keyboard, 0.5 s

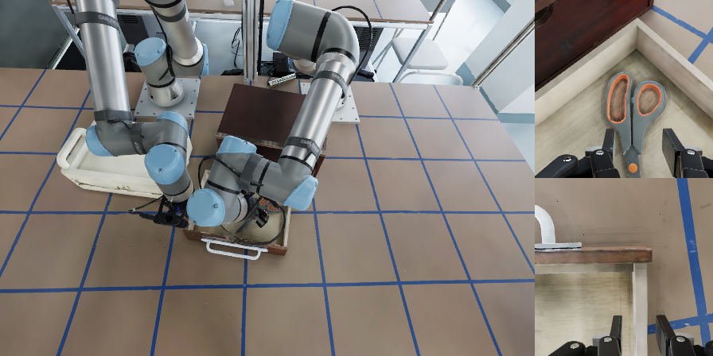R -194 754 291, 0 100 0, -99 0 16, 31. L 19 722 311, 37 84 39, 65 5 -75, 44. Camera 809, 5 86 50, 100 -6 0

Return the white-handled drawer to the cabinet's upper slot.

L> d18 r6 s13 i3 e26 j8
